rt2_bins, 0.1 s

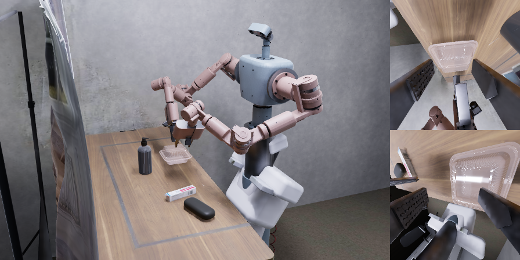R 426 -177 137, 2 50 -87, -7 -87 -50, 82. L 418 -77 138, 5 -60 -80, 99 -6 11, 61. Camera 995 1671 889, -33 -88 -34, -94 35 0

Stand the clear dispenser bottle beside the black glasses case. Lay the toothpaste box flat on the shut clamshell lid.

0 141 129 131 135 140 109 1 128 128 128 128 128 128 63
